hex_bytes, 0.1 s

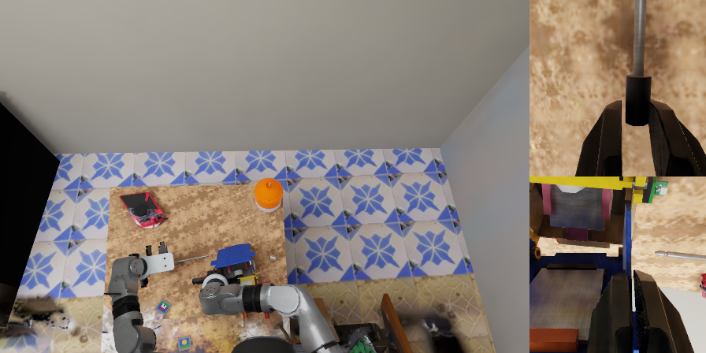R -112 1038 216, -4 82 57, -97 9 -21, 3. L -293 1086 240, 21 94 27, 20 23 -95, 14. Camera 1146, 1 90 44, 100 -2 0

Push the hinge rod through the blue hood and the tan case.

8137E88017CD7E3819FFF800800800800800800FFF
